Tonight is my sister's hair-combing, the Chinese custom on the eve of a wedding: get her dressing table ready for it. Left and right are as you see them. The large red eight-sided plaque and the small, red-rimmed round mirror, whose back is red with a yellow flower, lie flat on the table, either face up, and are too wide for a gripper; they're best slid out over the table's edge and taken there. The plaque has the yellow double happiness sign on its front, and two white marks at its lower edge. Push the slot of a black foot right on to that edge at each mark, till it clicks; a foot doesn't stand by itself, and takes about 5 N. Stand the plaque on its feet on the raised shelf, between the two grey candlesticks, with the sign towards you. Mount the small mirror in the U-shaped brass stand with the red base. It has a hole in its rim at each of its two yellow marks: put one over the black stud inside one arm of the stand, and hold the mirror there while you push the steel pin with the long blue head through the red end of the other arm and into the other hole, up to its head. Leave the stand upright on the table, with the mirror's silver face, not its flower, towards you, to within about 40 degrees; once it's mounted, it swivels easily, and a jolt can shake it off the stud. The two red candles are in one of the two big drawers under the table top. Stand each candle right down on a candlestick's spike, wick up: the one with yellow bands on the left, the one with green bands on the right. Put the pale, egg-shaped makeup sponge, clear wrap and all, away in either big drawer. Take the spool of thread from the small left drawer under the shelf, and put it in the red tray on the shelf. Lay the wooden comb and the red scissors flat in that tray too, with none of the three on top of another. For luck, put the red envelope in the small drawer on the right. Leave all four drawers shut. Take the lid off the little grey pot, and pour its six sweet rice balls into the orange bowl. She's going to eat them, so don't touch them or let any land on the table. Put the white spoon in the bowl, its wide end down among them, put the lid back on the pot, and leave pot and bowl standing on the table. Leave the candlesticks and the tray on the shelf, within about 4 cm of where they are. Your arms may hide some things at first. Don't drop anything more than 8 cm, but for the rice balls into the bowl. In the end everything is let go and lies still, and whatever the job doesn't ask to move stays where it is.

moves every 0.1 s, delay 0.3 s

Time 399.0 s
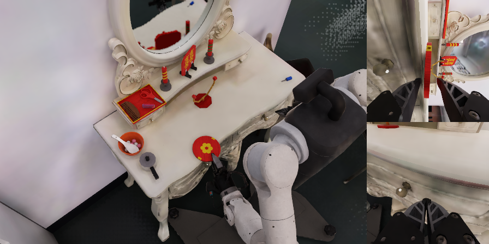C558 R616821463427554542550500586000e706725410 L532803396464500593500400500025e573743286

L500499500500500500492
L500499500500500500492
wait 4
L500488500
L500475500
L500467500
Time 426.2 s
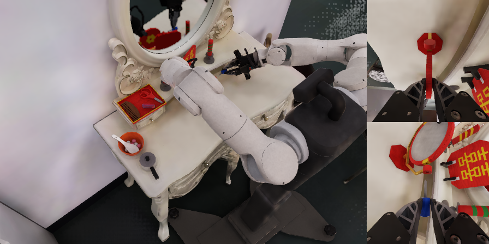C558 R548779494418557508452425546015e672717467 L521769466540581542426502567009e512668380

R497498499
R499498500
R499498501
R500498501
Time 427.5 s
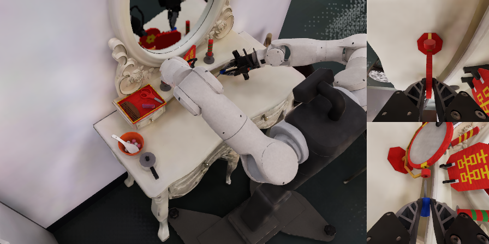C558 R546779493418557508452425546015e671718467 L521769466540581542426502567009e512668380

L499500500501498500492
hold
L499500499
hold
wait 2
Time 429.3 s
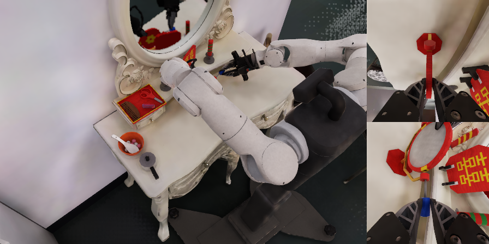C558 R545778492418557508452425546015e670718468 L521768466540581544425501566009e512668379

R498501496
R497501496
R498501496
R498501496
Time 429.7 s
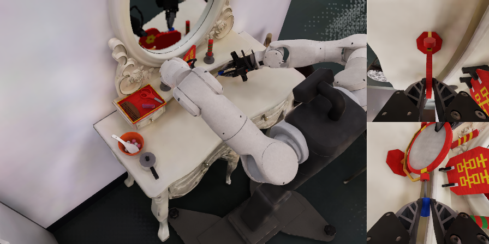C558 R544778491418557509452425546015e670718468 L521768466540581544425501566009e512668379

R498502496
R498502496
R498502496
R498502496
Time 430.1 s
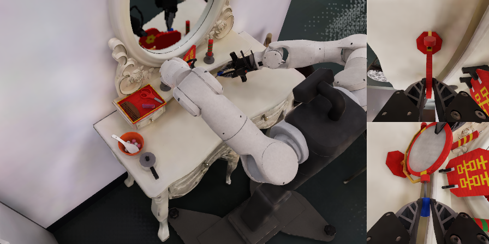C558 R543778490418557509452425546015e669719468 L521768466540581544425501566009e512668379

R497502495
R497502496
R497502496
R498502496
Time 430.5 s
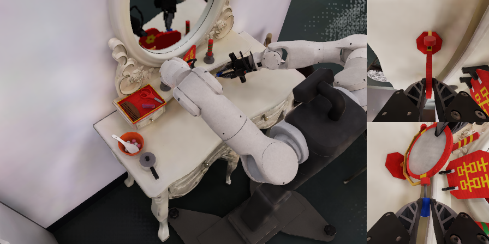C558 R542778489418557509452425546015e669719468 L521768466540581544425501566009e512668379

R497501495
R497501494
R497501494
R498500495
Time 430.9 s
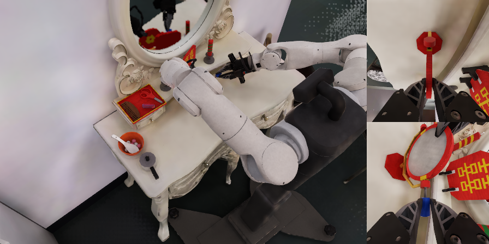C558 R541778488419557509452425546015e668720468 L521769466540581544425501566009e512668379

R498500495
R499500496
R499500496
R499500496
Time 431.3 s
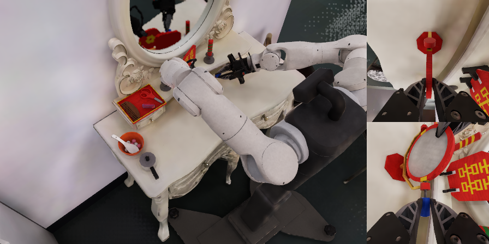C558 R541778488419557509452425546015e667720468 L521769466540581544425501566009e512668379

R499500496
R499500496
R499500496 L499501500501501499492
R499500496
L497501499
L496500499
L496500499499500501492
L496500499
L495500498
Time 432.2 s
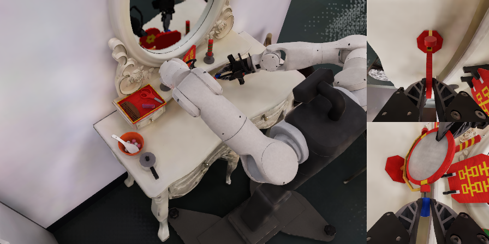C558 R540778486418557508452425546015e667720468 L521768466541580544426502567009e511668379

L495500498
L495500498499500502492
L495500498
L495501498
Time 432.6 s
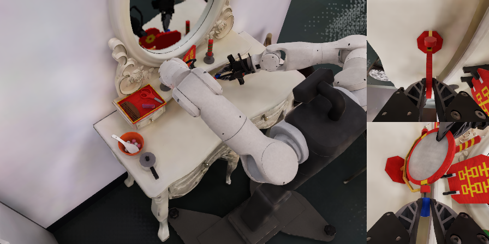C558 R540778486418557508452425546015e667720468 L521768466541580544426502567009e511668379

L496501498500500500492
L496501499
L496501499
L497501499
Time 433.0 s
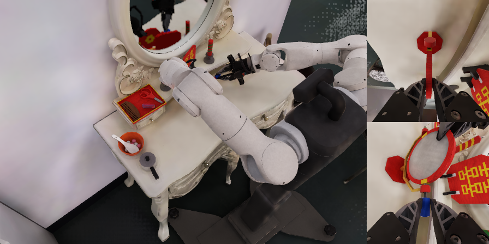C558 R540778486418557508452425546015e667720468 L520768465541580543426501567009e511668379

L497501499
L497501499
L497501499
L497501499
L497501500
L498500500
hold
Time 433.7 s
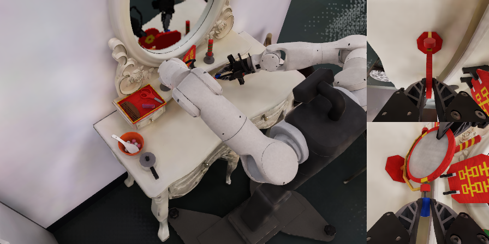C558 R540778486418557508452425546015e667720468 L520768465541580543426502568009e511668379

hold
R498499498
R497499497 L499500499
R496499496
R496499496 L499500499
R496499495
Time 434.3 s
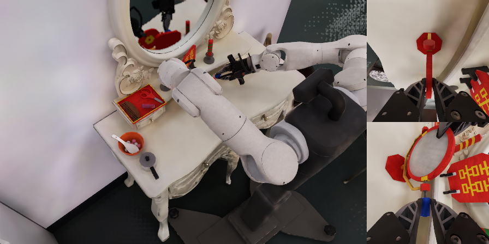C558 R540778487418557509452425546015e667720468 L519769465541580543426502567009e511668379

R495499495 L500499499
R495499494
R495499494 L500499499
R496499495
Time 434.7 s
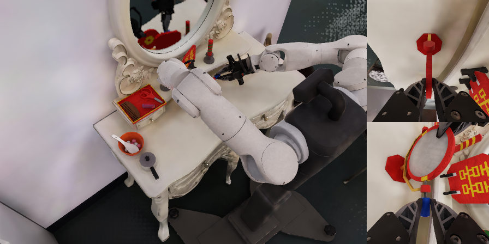C558 R539779486419557509452425546015e667720469 L519769464541581543426501567009e511668379

R497499495
R498499496 L502500501
R498499496 L502500501
R498499496
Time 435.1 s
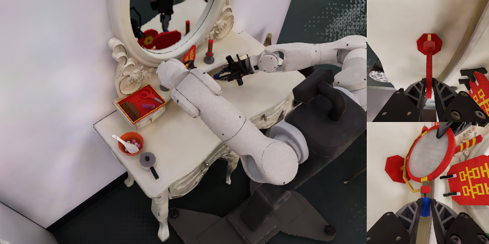C558 R539779485419557509452425546015e666721469 L518769464541581543426501567009e511668379

R498499496
R498499496
R498499496
R498499496
R499499497
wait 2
R499499498 L499500499
R498499497 L498500499
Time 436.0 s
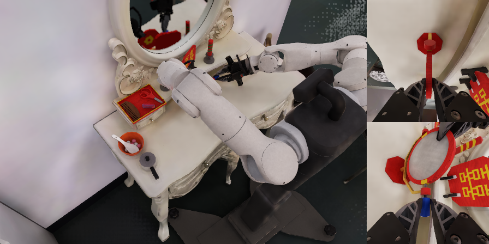C558 R538778485418557509452425546015e666721469 L519769464541580543426502567009e511668379

R497499497 L498500498
R497499497 L497500498
R498499498 L497500498
L498500499
L498500499
L498500499
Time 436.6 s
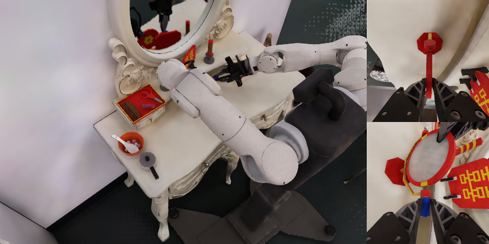C558 R538778484418557508452425546015e665721469 L519769464541580543426502567009e511668379

L498500499
L498500499
L498500499
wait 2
R500500500500501500519
R500500500500501500519
R500500502500501500516
R502502505
R502502505
R502502506
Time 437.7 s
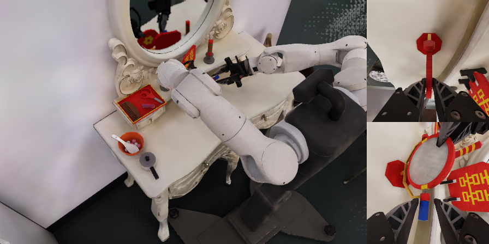C558 R537778482418557508452425546032e665721469 L518769464541580543426501567009e511668378

R502502505
R502502505
R502502506
R502502506
R502502506
R503502506
R503502506
R502501504
R502501504
R502501504
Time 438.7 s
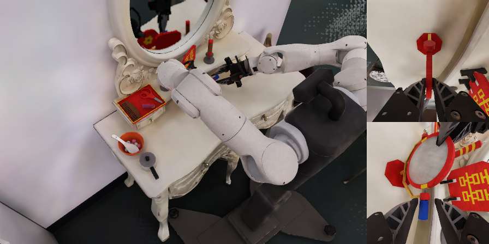C558 R537778482418557508452425546033e665721469 L518769464541580543426501567009e511668378

R502501504
R502501504
R502501504
R501501503
R501501502
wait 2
R520488504
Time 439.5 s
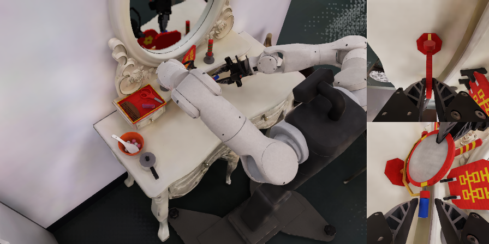C558 R537778483418557509453425546033e667720468 L518769464541580543426501567009e511668378

R540476507
R544464505501500500527
R537458498501499500526
R534455495501499500538
R535454495501500501525
R520471496501500501514
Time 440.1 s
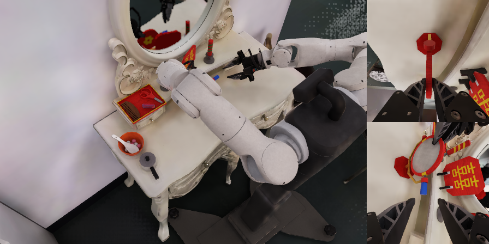C558 R552769485419558509452426547051e678712464 L518769464541580543426501567009e511668378

R505490499
R499499498
hold
hold
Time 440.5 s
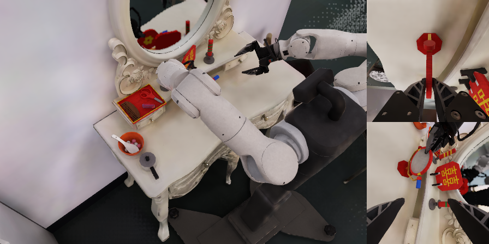C558 R562755484419557509453425546082e689703457 L518769464541580543426501567009e511668378

L500500500500500500520
L500500500500500500520
L500500500500500500516
hold
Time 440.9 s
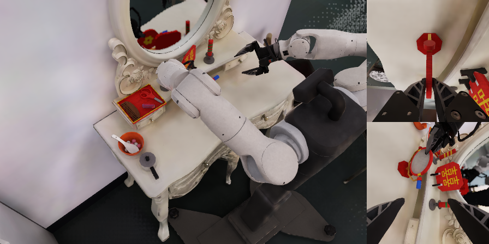C558 R562755484419557509453425546082e689703457 L518769464541580543426501567011e511668378

hold
hold
hold
hold
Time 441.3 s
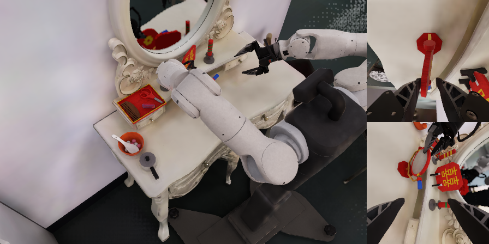C558 R562755484419557509452425546082e689703457 L518769464541580543426501567028e510668378

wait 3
L492485492
L484470484
L481461482500499501516
L485461483500499500516
L486460484500500500529
L485461484500500500521
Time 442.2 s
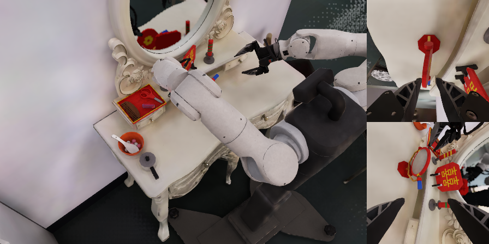C558 R562755484419557509452425546082e689703457 L514760460541580543426501567031e510663373

L486460485500500500531
L485460485500500500521
L490476492500500501512
L495493498
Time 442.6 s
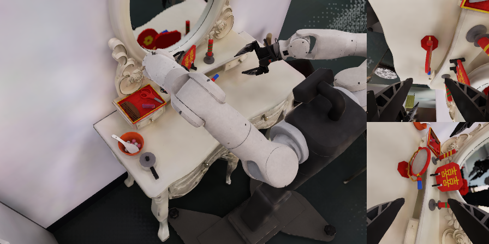C558 R562755484419557509452425546082e689703457 L509744453541580543426502567066e511656364

hold
hold
hold
hold
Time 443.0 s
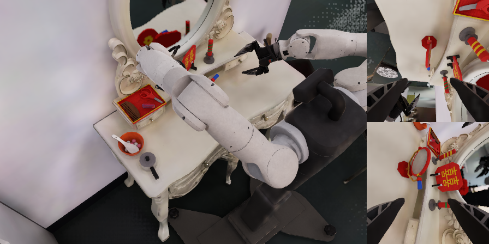C558 R562755484419557509452425546082e689703457 L505735450541580543426501567082e512653360

hold
hold
hold
hold
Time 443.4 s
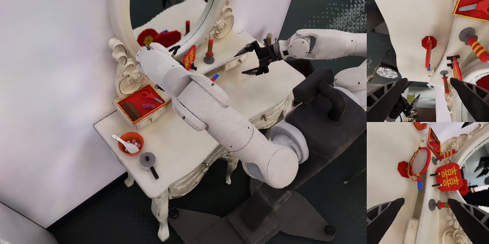C558 R562755484419557509452425546082e689703457 L505736450541581543426501567082e512653360

hold
hold
hold
hold
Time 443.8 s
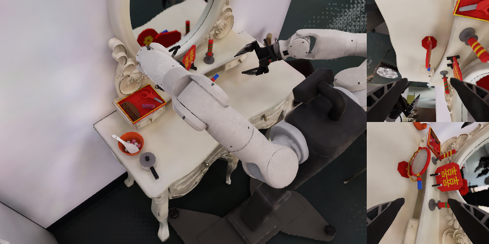C558 R562755484419557509452425546082e689703457 L505736450541581543426501567082e512653360

hold
hold
hold
hold
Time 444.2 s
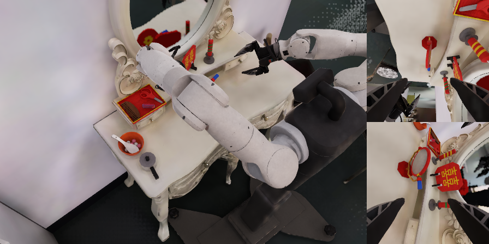C558 R562755484419557509452425546082e689703457 L505736450541581543426501567082e512653360

done
